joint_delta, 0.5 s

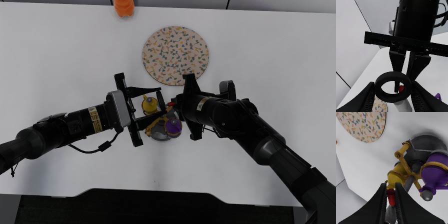R joints 33 101 -66 23 26 87, 359 -41 163, 40 45 -80, -84 -17 -51, 9. L joints -22 106 -47 56 -58 -4, 348 4 199, 38 -91 -18, -87 -29 -39, 45. Camera 104 -28 872, 31 1 -95, 4 -100 0

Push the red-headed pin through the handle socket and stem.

R496499500510501492491 L544537427650445420455
